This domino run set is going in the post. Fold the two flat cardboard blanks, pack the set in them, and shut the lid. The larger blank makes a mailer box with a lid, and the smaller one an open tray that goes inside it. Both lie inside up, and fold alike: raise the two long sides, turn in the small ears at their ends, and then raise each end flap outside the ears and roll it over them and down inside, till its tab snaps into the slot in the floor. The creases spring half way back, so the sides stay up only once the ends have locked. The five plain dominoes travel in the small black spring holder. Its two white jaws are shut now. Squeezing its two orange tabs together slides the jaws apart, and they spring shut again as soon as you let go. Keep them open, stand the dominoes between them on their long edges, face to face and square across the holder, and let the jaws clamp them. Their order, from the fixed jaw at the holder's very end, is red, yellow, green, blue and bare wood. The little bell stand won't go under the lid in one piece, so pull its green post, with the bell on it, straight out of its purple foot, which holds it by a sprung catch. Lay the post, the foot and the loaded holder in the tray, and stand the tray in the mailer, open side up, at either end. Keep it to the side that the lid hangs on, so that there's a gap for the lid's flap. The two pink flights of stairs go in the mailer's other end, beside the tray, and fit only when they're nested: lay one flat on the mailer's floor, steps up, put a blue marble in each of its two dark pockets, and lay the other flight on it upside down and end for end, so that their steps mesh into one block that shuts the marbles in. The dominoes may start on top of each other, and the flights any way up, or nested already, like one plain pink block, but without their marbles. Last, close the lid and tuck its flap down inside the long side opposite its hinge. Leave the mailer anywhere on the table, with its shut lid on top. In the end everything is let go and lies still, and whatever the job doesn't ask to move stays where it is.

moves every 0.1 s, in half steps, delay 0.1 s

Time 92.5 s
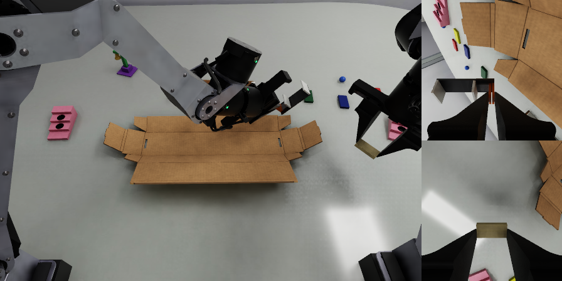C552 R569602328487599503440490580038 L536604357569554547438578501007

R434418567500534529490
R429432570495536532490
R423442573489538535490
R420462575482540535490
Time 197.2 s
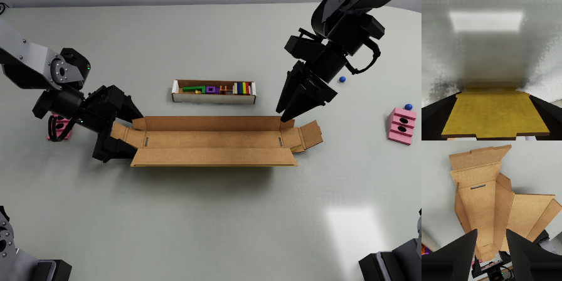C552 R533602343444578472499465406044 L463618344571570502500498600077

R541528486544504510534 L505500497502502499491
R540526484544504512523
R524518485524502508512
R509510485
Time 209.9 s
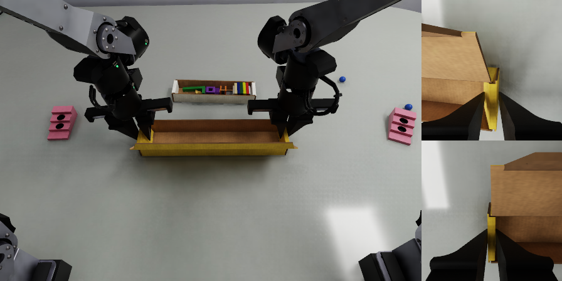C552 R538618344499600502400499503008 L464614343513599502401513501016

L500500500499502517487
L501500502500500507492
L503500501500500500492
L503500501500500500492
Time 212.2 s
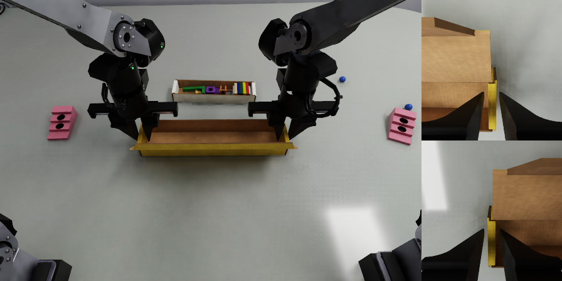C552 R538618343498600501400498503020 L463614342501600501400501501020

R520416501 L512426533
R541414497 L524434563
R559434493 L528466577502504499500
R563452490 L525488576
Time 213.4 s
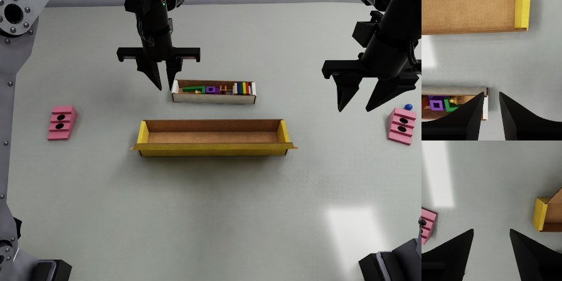C552 R564593339497600503400497503049 L474603371501600501400501505020

R504502495 L509512537
R502502496 L505512530
R502502496 L504508524501502502500
R502502496 L504506521
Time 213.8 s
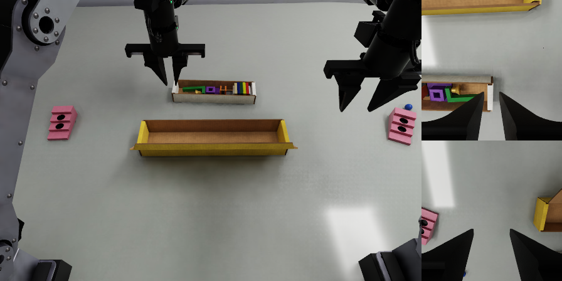C552 R565593339497600503400497503049 L477605378501600502400501505020

R502502496 L504504517
L503504515
L501504516499502503500
L501506516
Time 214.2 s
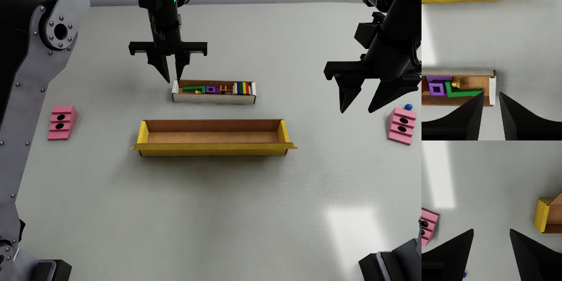C552 R565593338498600502400498503049 L478606381501600502400501506020

L500504512
L499502506
hold
L496500500
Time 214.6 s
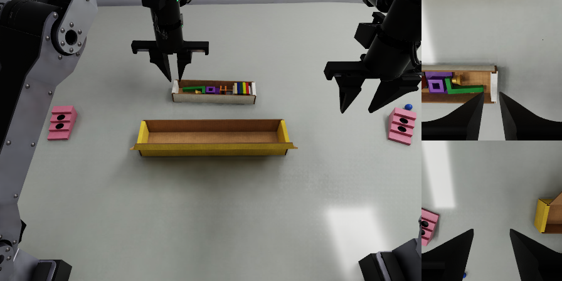C552 R565593338498600502400498503049 L478606382501600502400501506020

L496502500
L496502500
hold
hold
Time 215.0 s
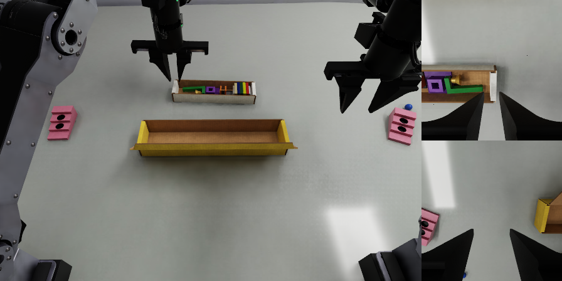C552 R565593338498600502400498503049 L478606382500600502400500506020

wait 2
L499512498
L499520498
L499522498
L500520500
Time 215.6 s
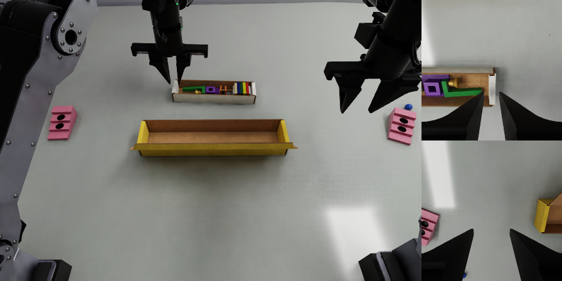C552 R565593338498600502400498503049 L478608382500600501400500506020

L500518500
L501516502
L501516502
L501512502
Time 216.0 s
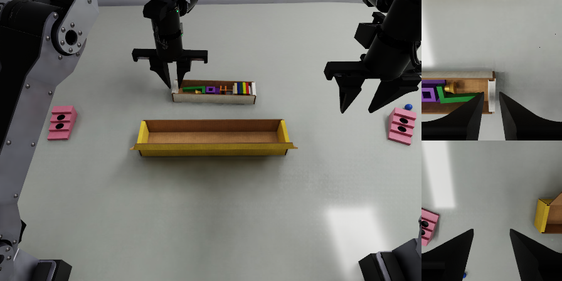C552 R565593338498600502400498503049 L477612382500600501400500506020

L500510500
L501508502
L499504503502502499480
L500500504502500499480
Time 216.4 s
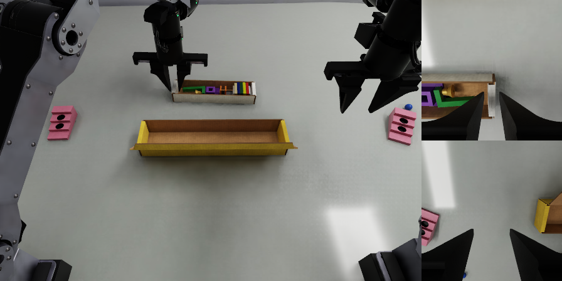C552 R565593338498600502400498503049 L477613382500600501400500507014

L501500502502500499492
L501500502502500499492
L501500502500500500492
hold
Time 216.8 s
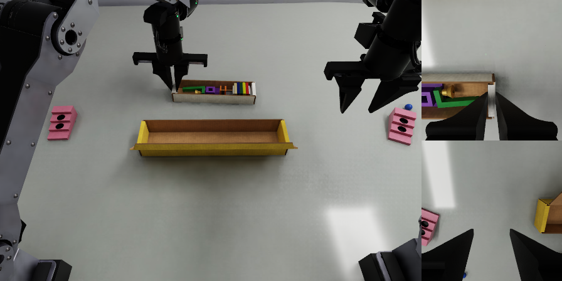C552 R565593338498600502400498503049 L477614382500600501400500507009

hold
hold
hold
L501476497
L501450497
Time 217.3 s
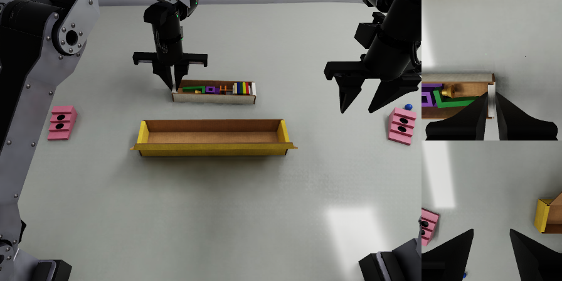C552 R565593338498600502400498503049 L477614382500600501400500507009

L507440474506498498492
L514434455513498494492
L516446433513500494492
L518464424512500497492
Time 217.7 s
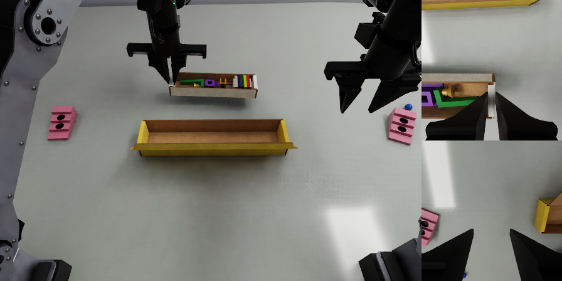C552 R565593338498600502400498503049 L477604376500600505400500506009

L510482441507498500492
L508486442506498498492
L512484437511498495492
L506482446509500496492
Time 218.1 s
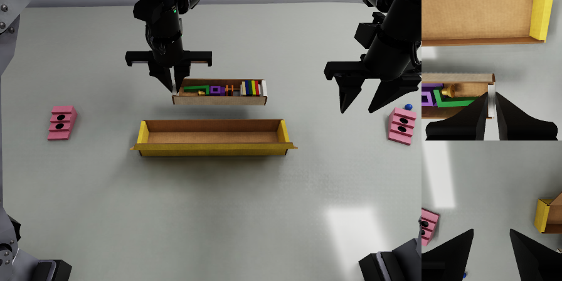C552 R565593338498600502400498503049 L480601365501599511400501504009

L512486445508502497492
L511490447511498498492
L510490446509498499492
L509492466505500497492
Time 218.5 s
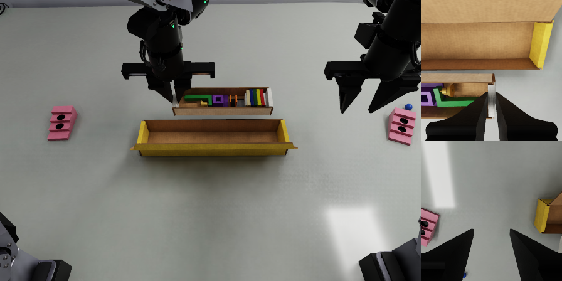C552 R565593338498600502400498503049 L481599354502599517400502503009

L505496475505500497492
L505496475508498497492
L507496474506500498492
L508498476
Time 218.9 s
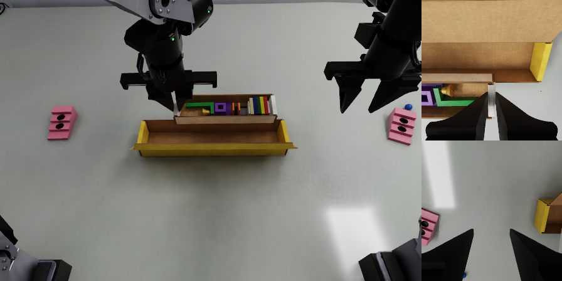C552 R565593338498600502400498503049 L482599348503598520400502503009

L505498482503500498492
L507494486505500497492
L507494486505500497492
L507496486
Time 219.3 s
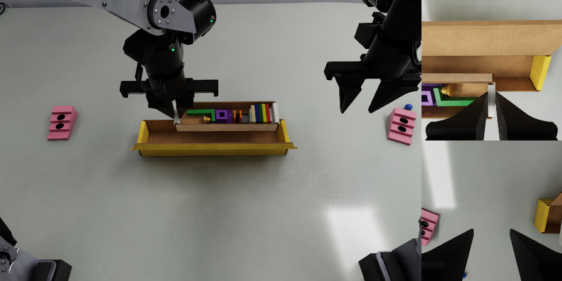C552 R565593338498600502400498503049 L483599345503598521400502503009

L507496488505498497492
L506496494
L503494498
L503494501
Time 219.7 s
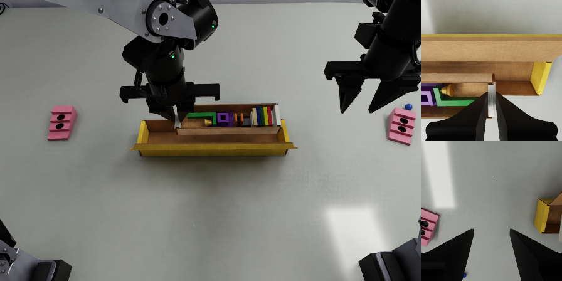C552 R565593338498600502400498503049 L483600343503597522400503502009

L504492502
L506494501
L506494501
L503494501
L503496501
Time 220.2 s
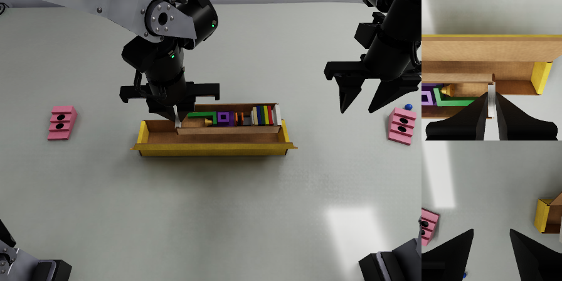C552 R565593338498600502400498503049 L483599343504597523400503502009

hold
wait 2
L501514502
L501528502
L499534491494502502492
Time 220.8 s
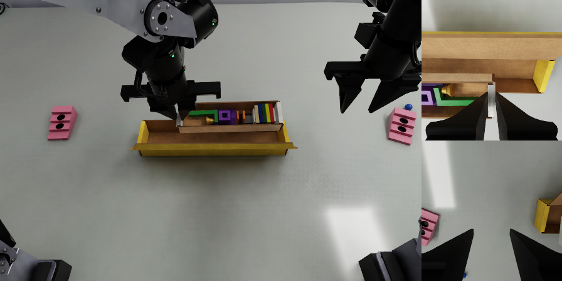C552 R565593338498600502400498503049 L484599344505597525400505502009

L495536482488502503492
L497530488485500503492
L497526495482500502492
L498524501481500500492
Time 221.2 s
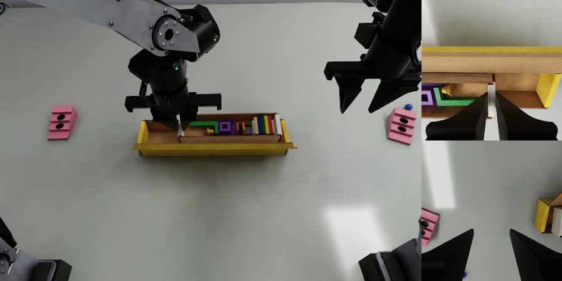C552 R565593338498600502400498503049 L484606342504598518400504502009

L498524501481500500492
L504524500482502502492
L508522497484502501492
L506518498487500501492
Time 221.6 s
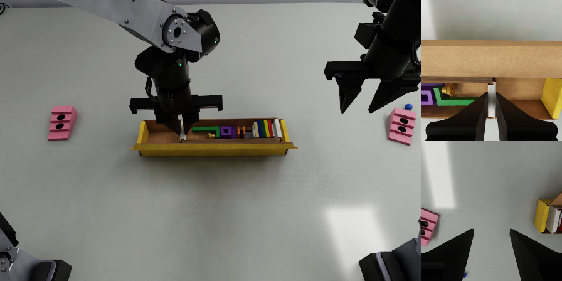C552 R565593338498600502400498503049 L485609342505600507400504502009

L505514497492500503492
L508510495495500503492
L510508493
L512510492496502505492
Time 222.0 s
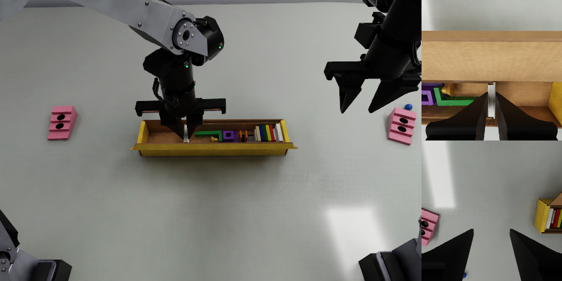C552 R565593338498600502400498503049 L487612342503600503400503501009

L506508494
L502506496499500503514
L496504498498500504514
L495504496498500504511
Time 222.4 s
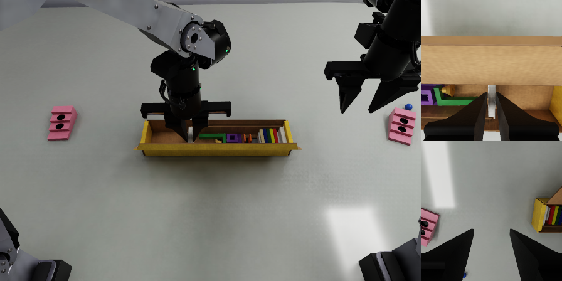C552 R565593338498600502400498503049 L489613341502600502400502502015

L496504498
L495504496
L495504496
L498502497
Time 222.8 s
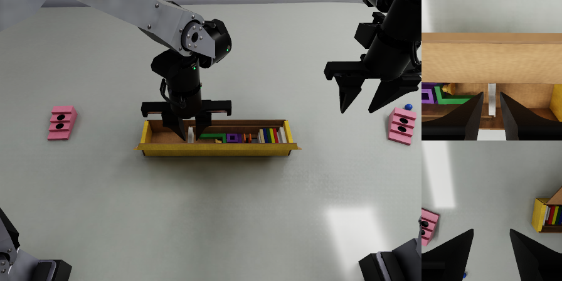C552 R565593338498600502400498503049 L489613341502600502400502502022

hold
hold
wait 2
L500472500
L500442500
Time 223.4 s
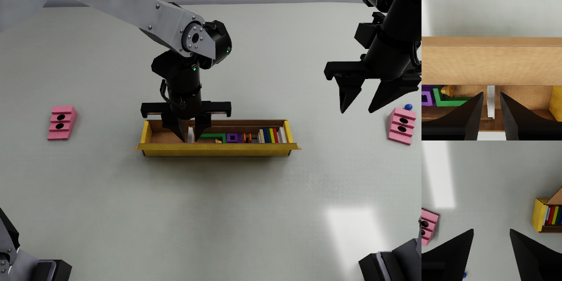C552 R565593338498600502400498503049 L488613341500600500400500502022

L475432514
L450432525
L427456528
L426474526
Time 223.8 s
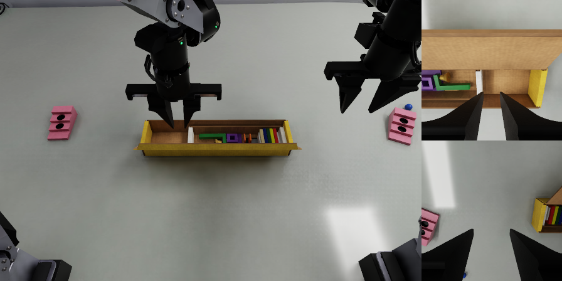C552 R565593338498600502400498503049 L482602343501600501400501502022

L428486521
L450492511
L448494512500496500511
L440494517500498500511
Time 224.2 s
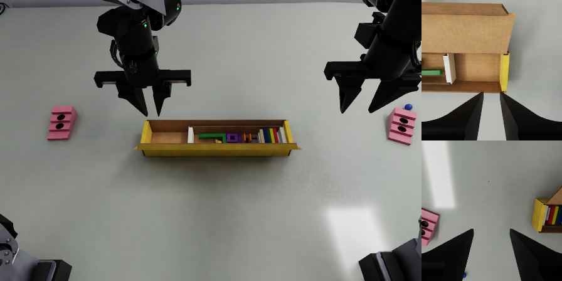C552 R565593338498600502400498503049 L470599347501600501400501501024

L424494523500496500506
L449496514
L451498513500498500512
L442500516500502500512
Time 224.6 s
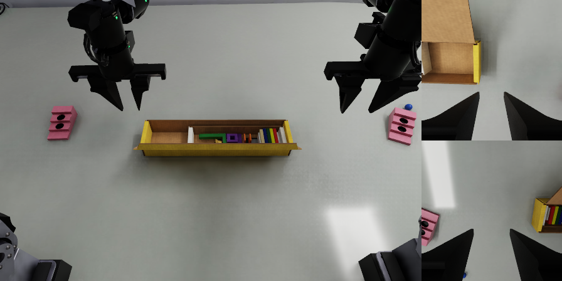C552 R565593338498600502400498503049 L458598350500600501400500500035

L424502523502498499506
L448500515
L450502515502498499511
L442504521502500499511
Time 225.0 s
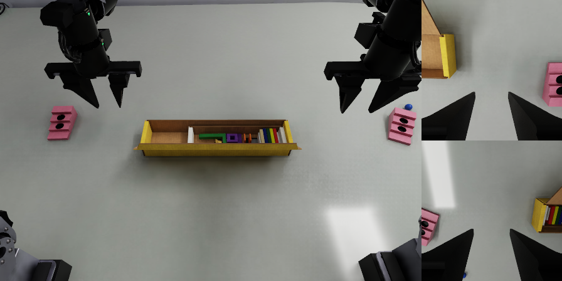C552 R565593338498600502400498503049 L446599353500600500400500500046

L426506526502496499506
L453506519
L454508520502498499512
L444512524503500501512
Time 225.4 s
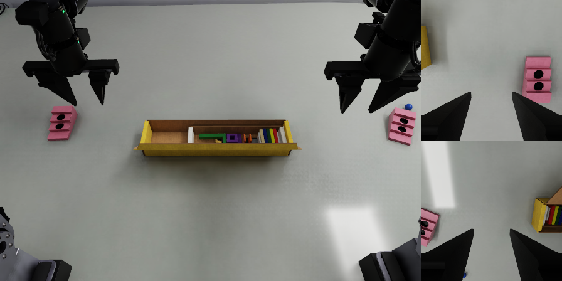C552 R565593338498600502400498503049 L435600356500600500400500499057

L431514526503498501506
L451510520
L461508518
L463510517
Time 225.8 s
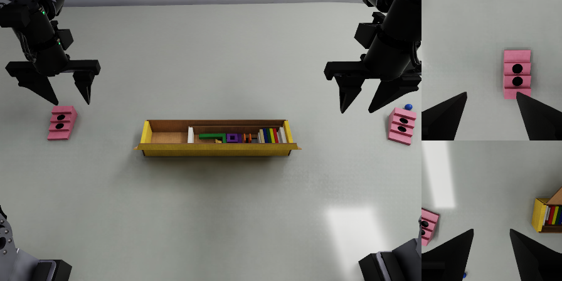C552 R565593338498600502400498503049 L425602359500600500400500498066

L465512516
L468510513
L477506512
L482504512
